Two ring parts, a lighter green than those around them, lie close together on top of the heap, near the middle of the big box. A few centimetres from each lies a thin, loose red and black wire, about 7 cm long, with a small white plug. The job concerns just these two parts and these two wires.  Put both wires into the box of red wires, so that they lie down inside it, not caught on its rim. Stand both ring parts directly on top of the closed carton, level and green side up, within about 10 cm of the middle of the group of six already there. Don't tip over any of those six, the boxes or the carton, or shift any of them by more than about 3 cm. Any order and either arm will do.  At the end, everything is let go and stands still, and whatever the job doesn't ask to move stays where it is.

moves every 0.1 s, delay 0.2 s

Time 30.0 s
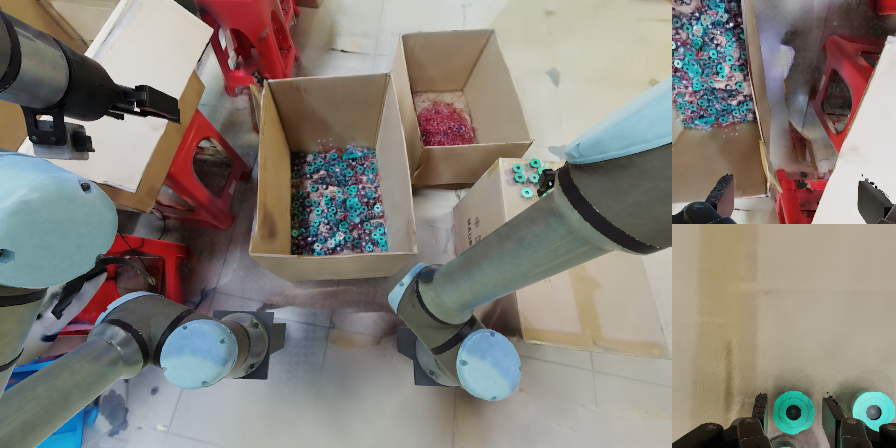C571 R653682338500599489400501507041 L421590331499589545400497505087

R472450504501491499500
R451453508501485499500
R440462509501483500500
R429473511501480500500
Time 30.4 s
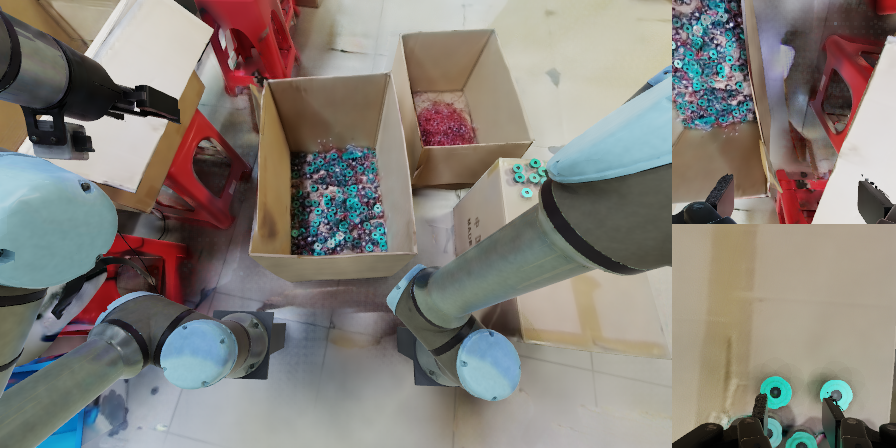C571 R648668339502599490400502500041 L421590331499589545400497505087

R428477510501480500500
R426484510502479500500
R425486510502479500500
R424490511502479499500
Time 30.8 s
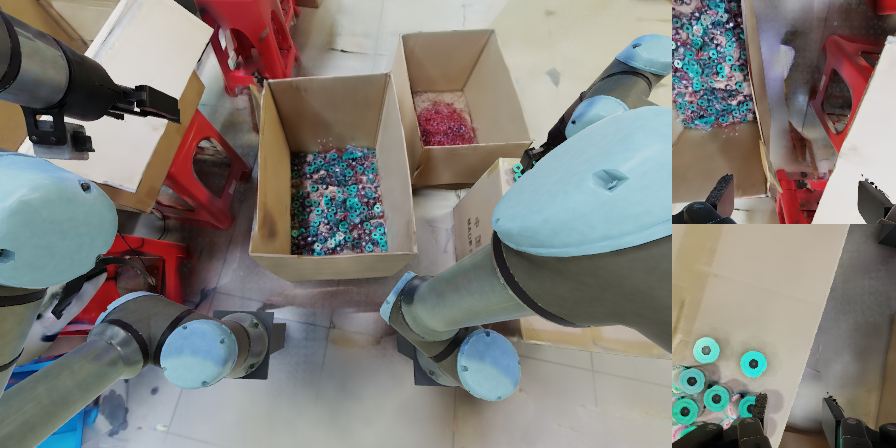C571 R624658343504600492403502476041 L421590331499589545400497505087

R424491511501479499500
R425494511501479499500
R425495510501478499500
R425497511501478499495
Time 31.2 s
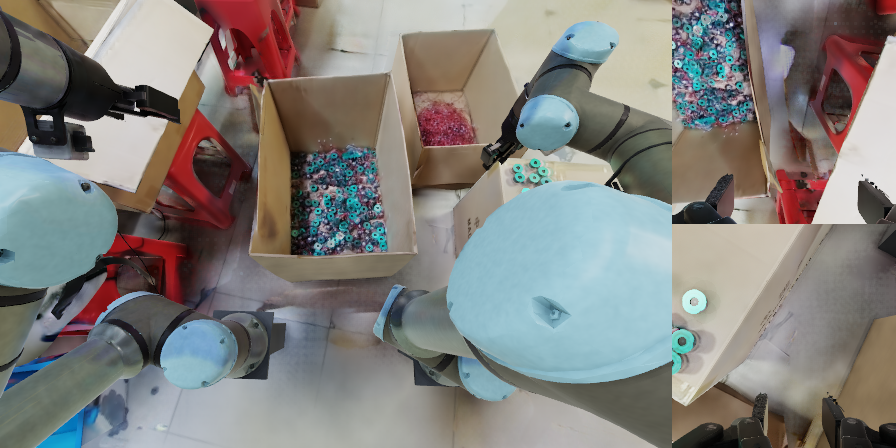C571 R597654347507600495413504452041 L421590331499589545400497505087

R424498510501478499495
R425502511502479500494
R425505511502479500500
R426512512501478500500
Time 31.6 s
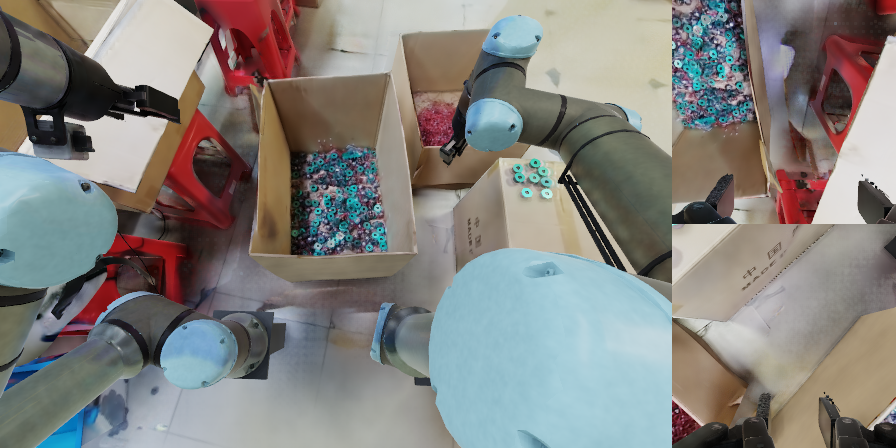C571 R570653351509600499429506430036 L421590331499589545400497505087

R426516512500477499500
R431526512500477500500
R433532512500478500500
R438542511499479501500
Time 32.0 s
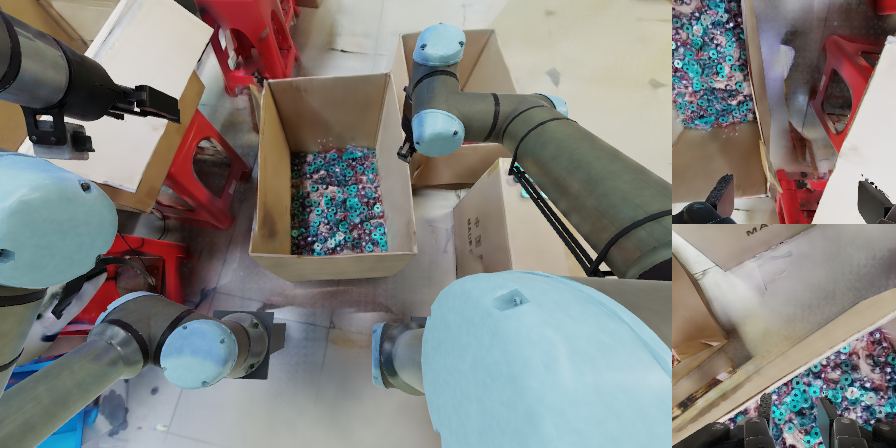C571 R544657355509600503451507413035 L421590331499589545400497505087

R440546511499479501500
R446552511498480501495
R447554511498480501495
R450557511498480501495
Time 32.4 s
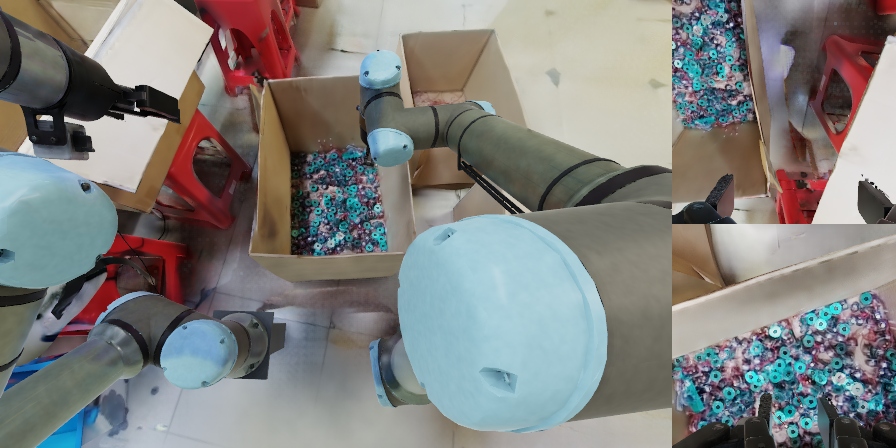C571 R522672360507600504475506403035 L421590331499589545400497505087

R451558510498480502500
R453559510498481502500
R454560510498481501500
R456561510498481501500
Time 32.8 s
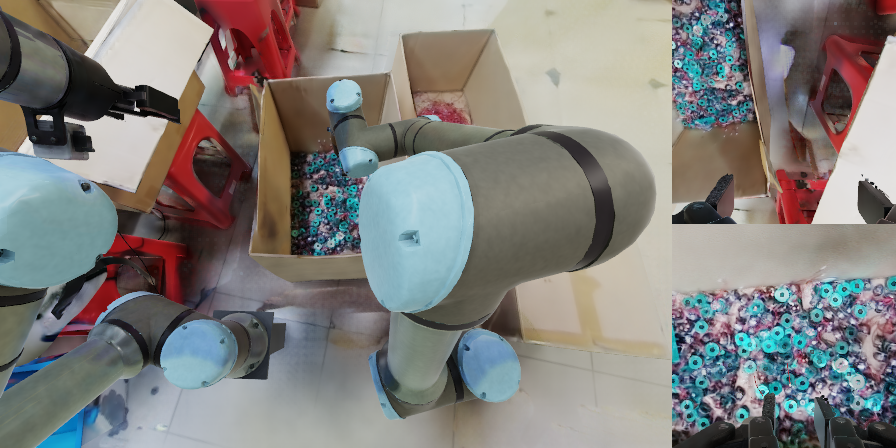C571 R505693364505600503500503400030 L421590331499589545400497505087

R457562510498481501500
R459563510498482502500
R460564509498483501500
R464566509499483501500
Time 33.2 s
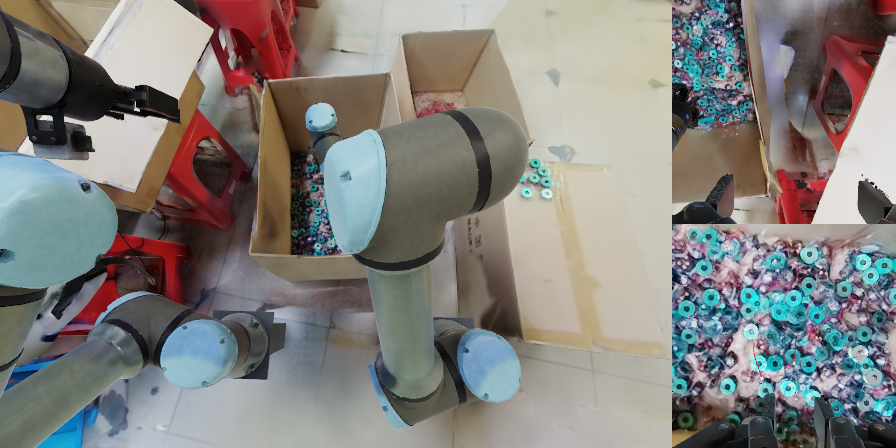C571 R489714368503600502523501403030 L421590331499589545400497505087

R466568510499484501500
R474568510499486502500
R480568510499488501500
R492558508499492501500
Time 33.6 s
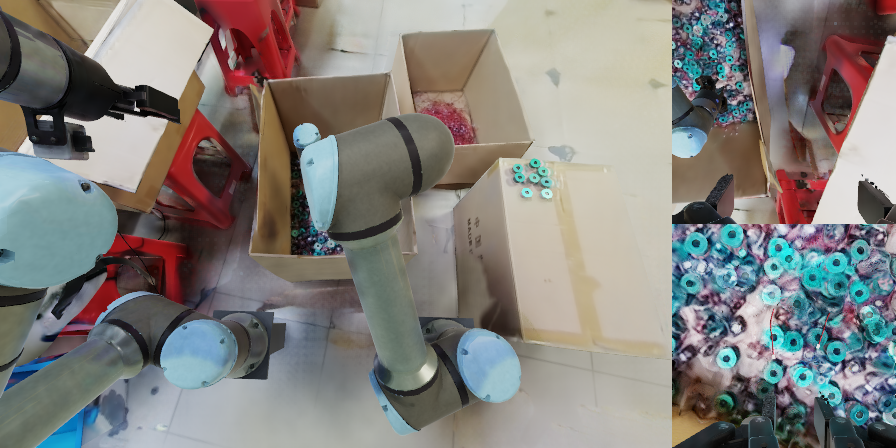C571 R475741373501600501544500410030 L421590331499589545400497505087

R498548506499495500500
R504533504
R505527504
R504514502
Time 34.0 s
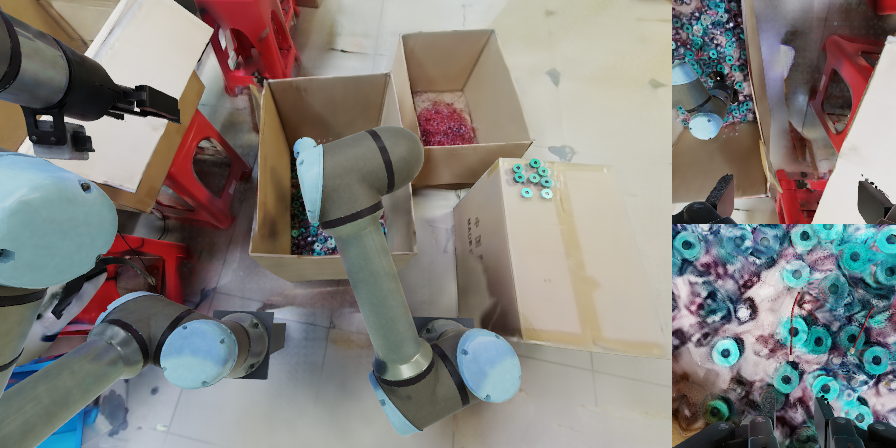C571 R473758375500600500551500414030 L421590331499589545400497505087

R502507501
hold
hold
R509504505500500500486
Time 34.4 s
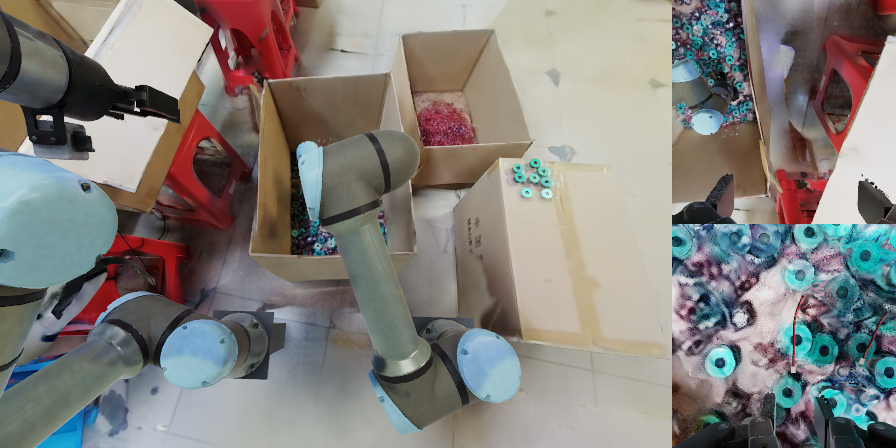C571 R475763376500600500551500414030 L421590331499589545400497505087

R518509510500500500486
R527518515500500500480
R528523515500500500492
R521524511500500500493
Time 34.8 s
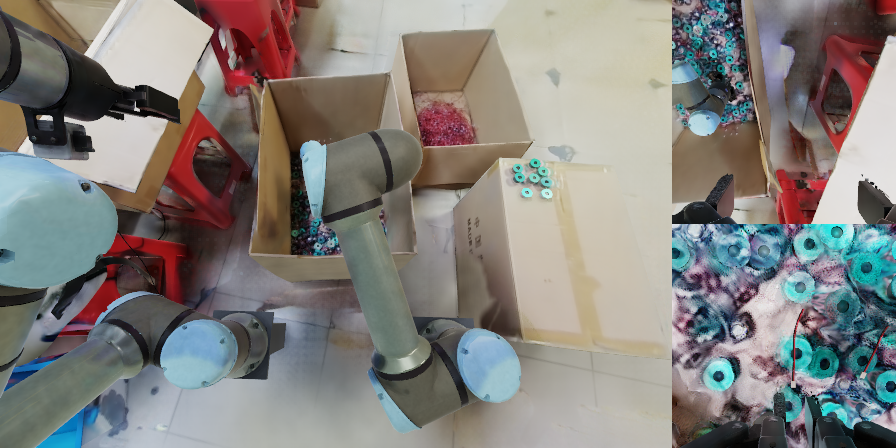C571 R478765378500600500551500414016 L421590331499589545400497505087

R513521507
R504515503
R503511502
R500506500
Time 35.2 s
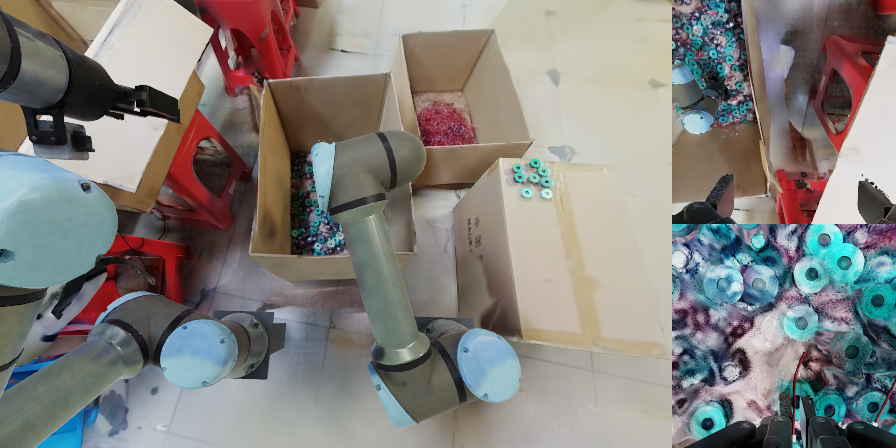C571 R485773382500600500551500414009 L421590331499589545400497505087

R500504500
R500502500
hold
hold
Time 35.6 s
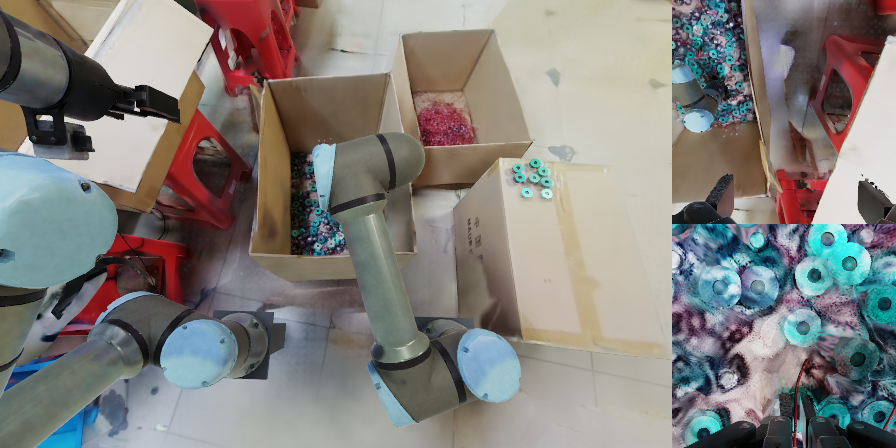C571 R486775382500600500551500414009 L421590331499589545400497505087

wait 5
R500501500500500500491
R500501500500499500491
R500500500500500500491
hold
R499492500
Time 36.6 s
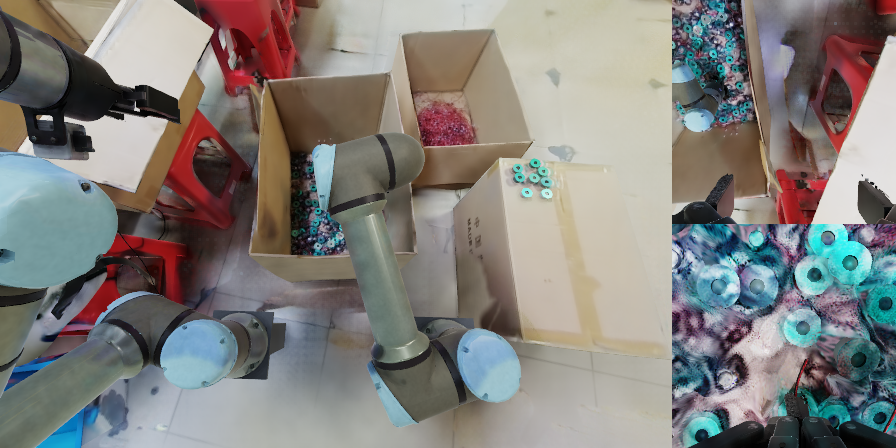C571 R486775382500600500552500414001 L421590331499589545400497505087

R499485499
R498472499
R497466498
R497474499
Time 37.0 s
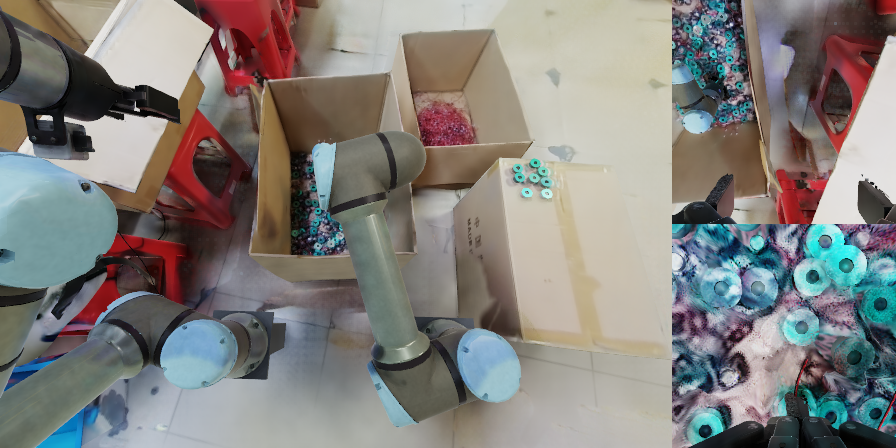C571 R486772382500600500551500414001 L421590331499589545400497505087

R498488499
hold
hold
hold
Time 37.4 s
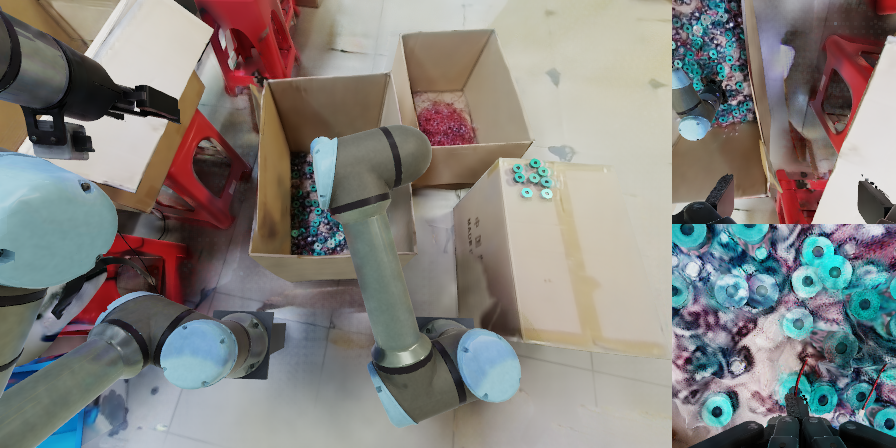C571 R485765382500600500551500414001 L421590331499589545400497505087

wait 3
R500487500
R500474500
R502453503500502498499
R504442506500505496499
R510431512500509494499
R514429514500512494499
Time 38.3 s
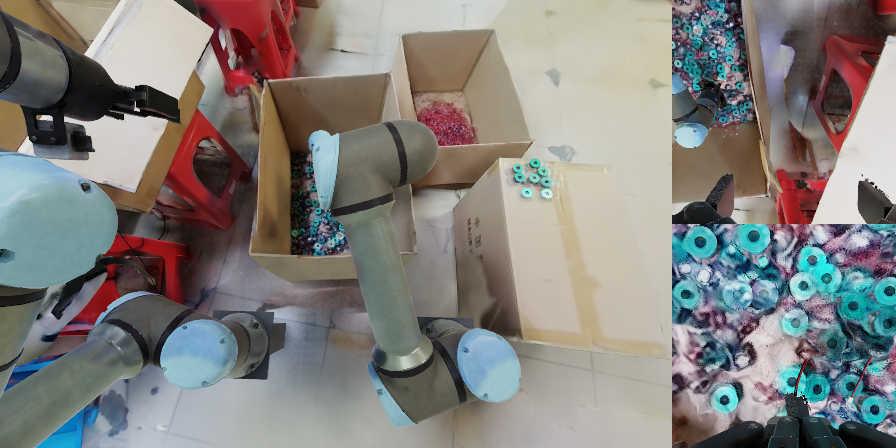C571 R485754382501600500550499413001 L421590331499589545400497505087

R520429518500515495499
R524429520501516496499
R528431522502517498499
R530432522503517499499
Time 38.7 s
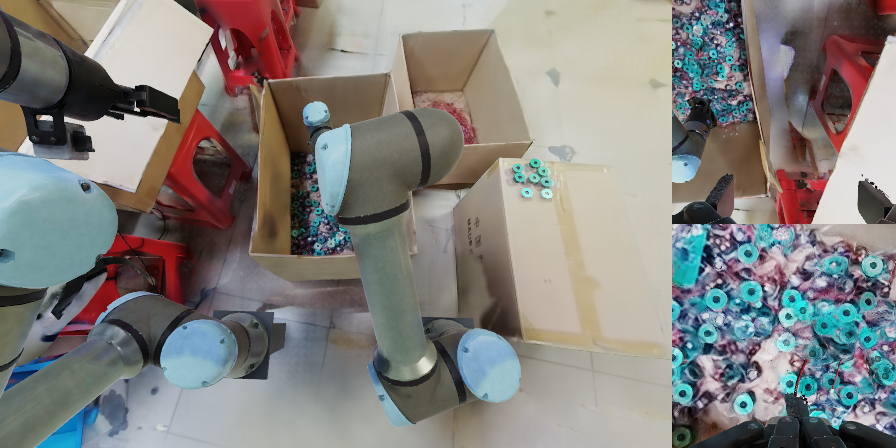C571 R490729387508600498536496407001 L421590331499589545400497505087

R532434524504518500499
R533435524504518500499
R536436525504519500499
R538436525504519501499
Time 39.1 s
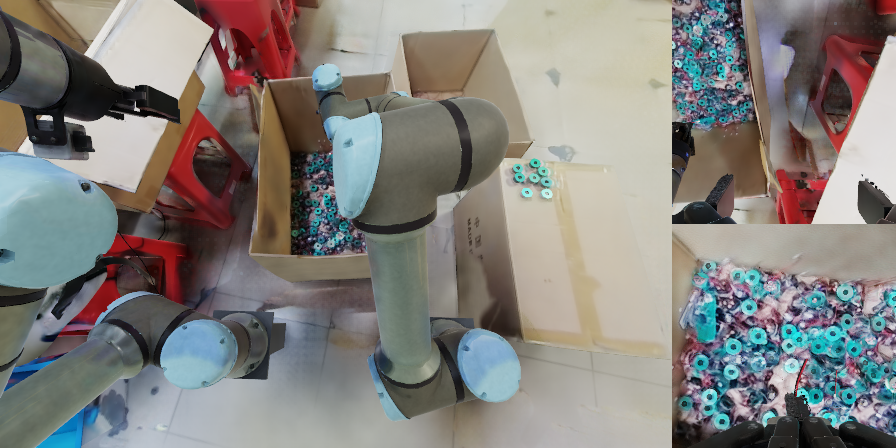C571 R501705394509600500515498401001 L421590331499589545400497505087

R540438526504520501499
R540439526504520501499
R543442527504521501499
R546444528505521502499
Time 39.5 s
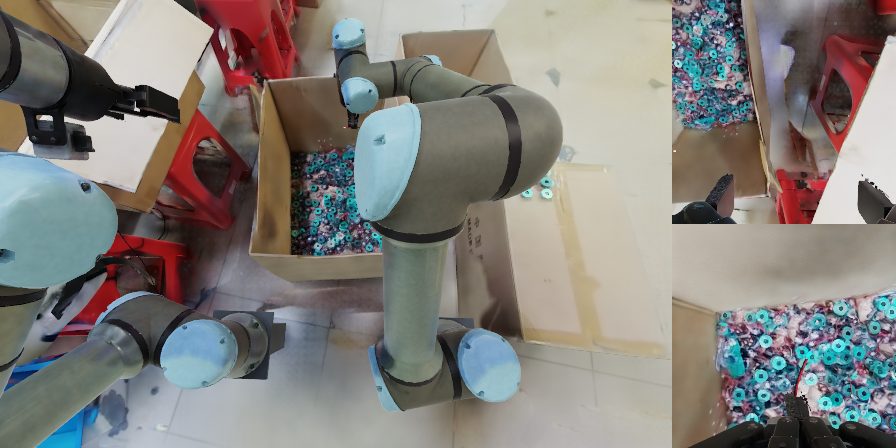C571 R514683403509600502491503400001 L421590331499589545400497505087

R551450529505523502499
R554455530504524503499
R560468532503526503499
R564479534503526504499
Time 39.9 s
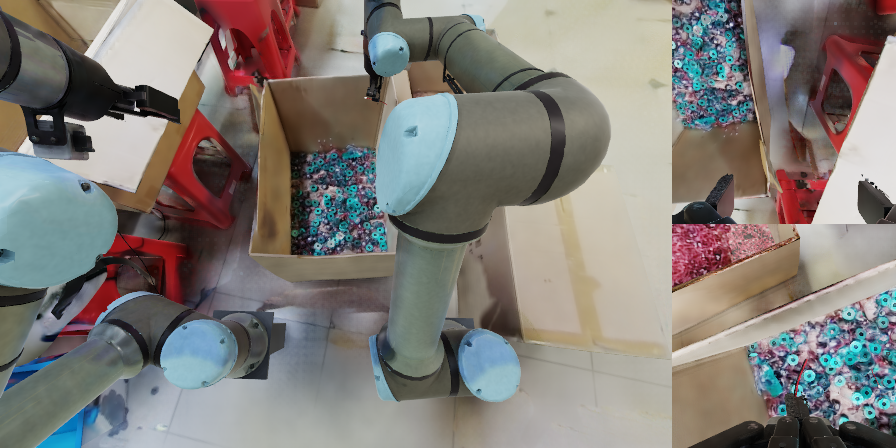C571 R531663412508600505465508407001 L421590331499589545400497505087

R566501534503527503499
R566514533503527503499
R562531531503527502499
R559539530504526502499
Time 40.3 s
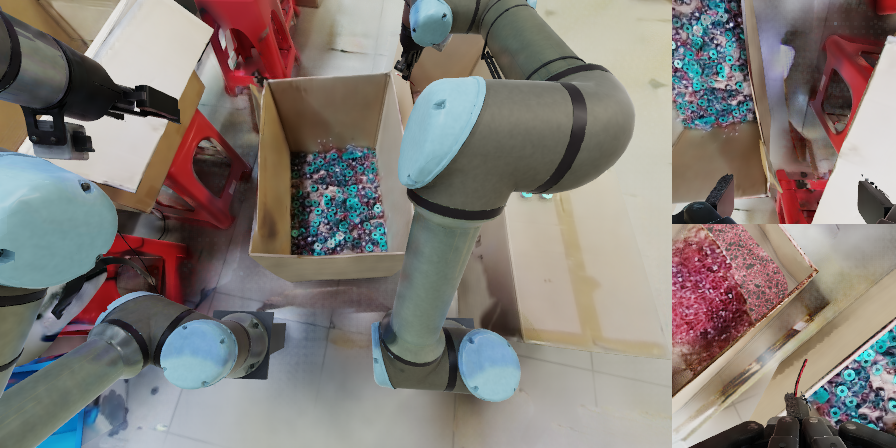C571 R553657424506600507436509423001 L421590331499589545400497505087

R554549528504525502499
R552552527504525502499
R548556526503524502499
R546558526503523501499
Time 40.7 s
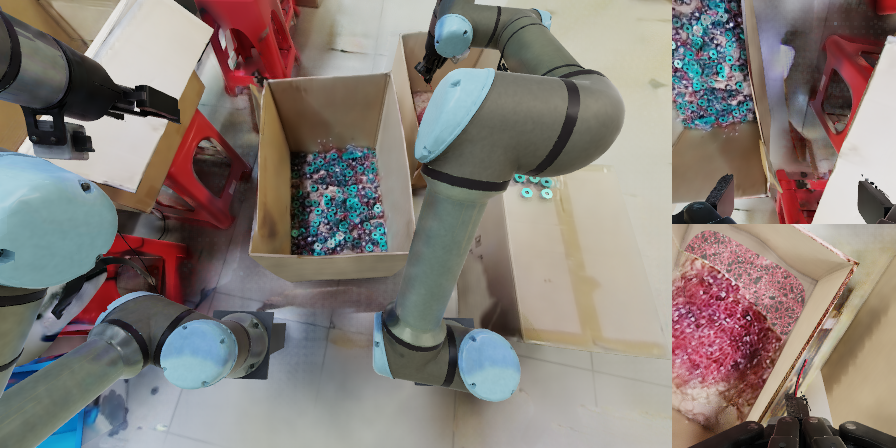C571 R576673436506599510413510452001 L421590331499589545400497505087

R544560525504522501499
R543561524504522501499
R542562522504522501499
R541563522503522501499
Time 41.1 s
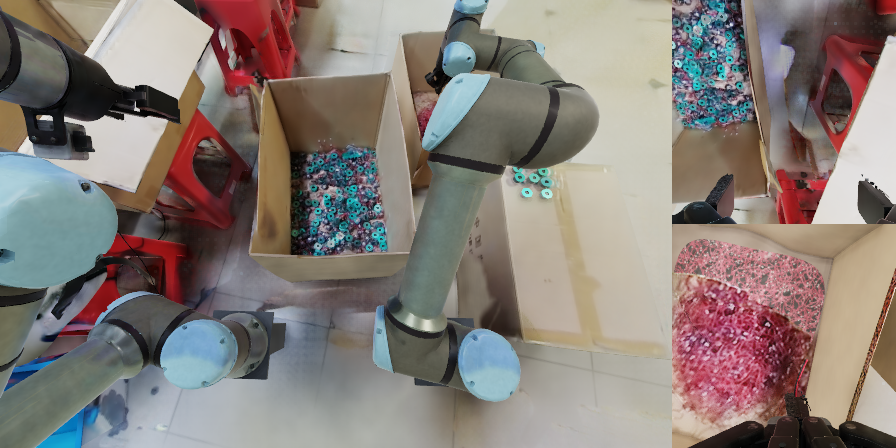C571 R590691444508599513404511475001 L421590331499589545400497505087

R540565521503521501499
R538566521503521501499
R536567520503520501499
R534568519503520500499
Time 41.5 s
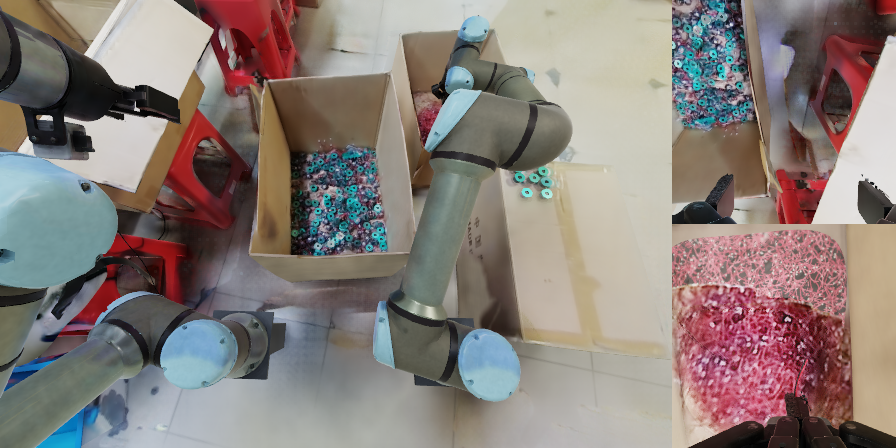C571 R604713451510598514401510502001 L421590331499589545400497505087

R530569516503517500499
R526569514502515500499
R519560509502511501499
R514553506501508501499
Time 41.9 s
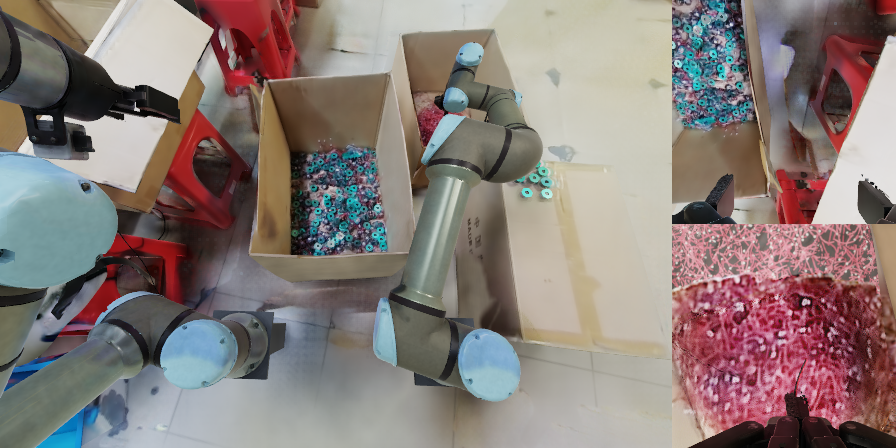C571 R615737458513598516404509525001 L421590331499589545400497505087

R508541501500504500499
R505535501
R502525499
R501520499
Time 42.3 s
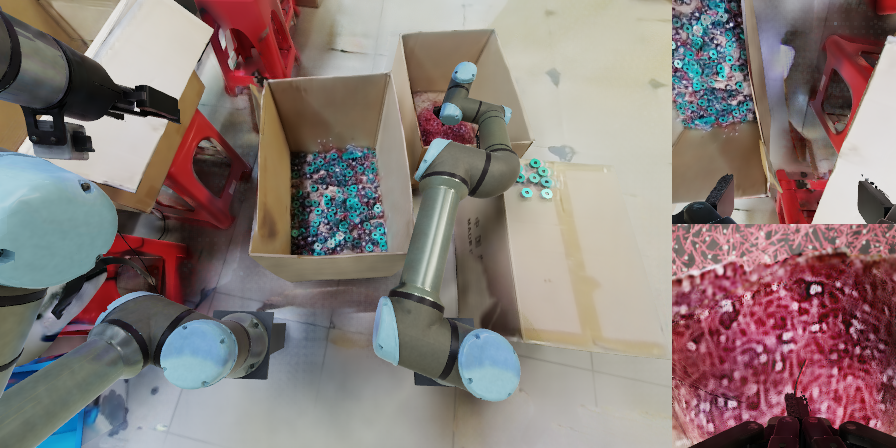C571 R619755461514598516406508534001 L421590331499589545400497505087

R501511499
R501506499
R501503499
R501503499
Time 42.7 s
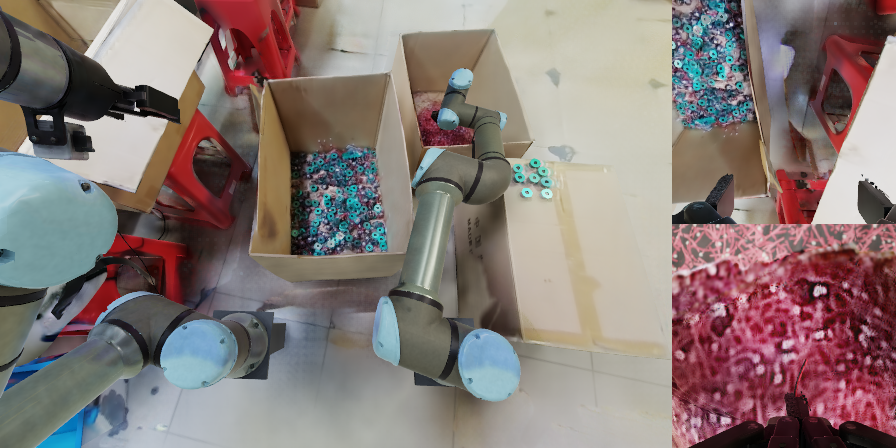C571 R619760461514598516406508534001 L421590331499589545400497505087

R501503499
R501502499
hold
hold
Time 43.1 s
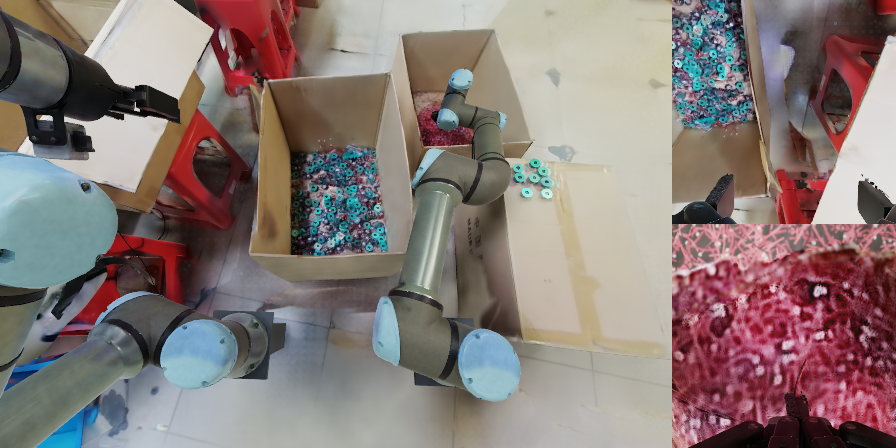C571 R619760461514598515406508534001 L421590331499589545400497505087

R500498501
R500498501
R500498501501500500529
R500498501501500500529
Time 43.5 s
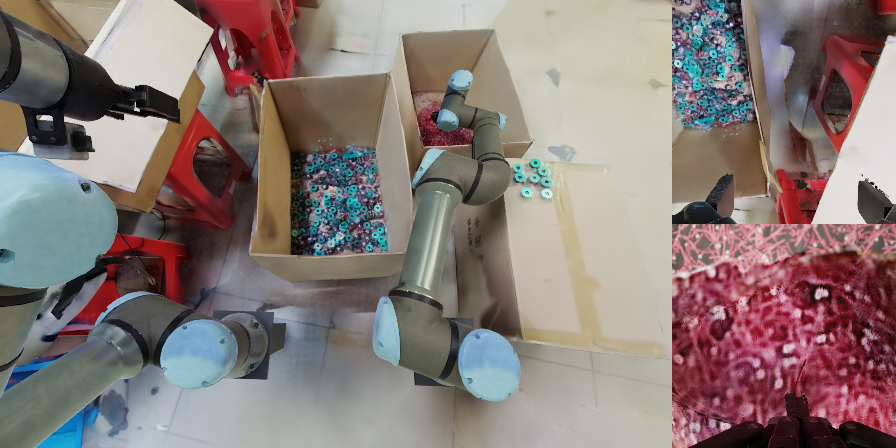C571 R620761460514598515406508534001 L421590331499589545400497505087

R500499500500500500528
R500500500500500500516
hold
R499503498
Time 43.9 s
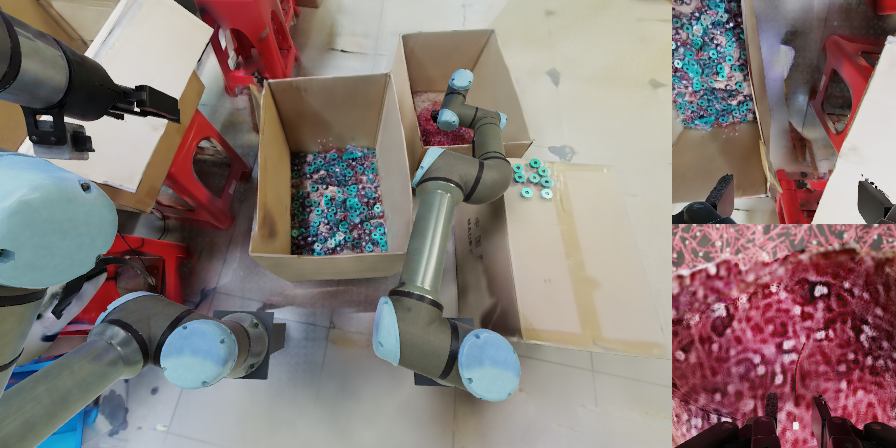C571 R620760461515598516406508534028 L421590331499589545400497505087

hold
hold
hold
hold
